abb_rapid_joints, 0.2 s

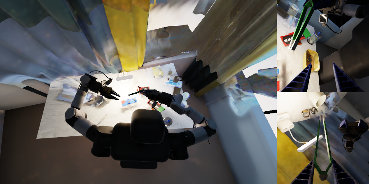R joints -26 -64 27 -130 91 -28 -75, 359 -6 324, 32 88 -35, -62 47 63, 34. L joints -39 65 -26 -74 143 99 140, 302 175 307, -30 -92 -24, -71 5 70, 47. Camera 42 21 1297, 30 0 -95, 3 -100 1
T_ROB_R: MoveAbsJ [-25.7,-63.8,26.9,-130.3,91.5,-28.2,-74.7], vmax, fine, tool0;
T_ROB_R: g_MoveTo 34.2;
T_ROB_L: MoveAbsJ [-38.9,64.6,-26.3,-73.7,143.1,98.7,139.9], vmax, fine, tool0;
T_ROB_L: g_MoveTo 46.7;

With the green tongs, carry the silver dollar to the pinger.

T_ROB_R: MoveAbsJ [-28.2,-65.1,27.2,-131.4,97.4,-30.2,-66.8], vmax, fine, tool0;
T_ROB_R: g_MoveTo 0.0;
T_ROB_L: g_MoveTo 48.0;
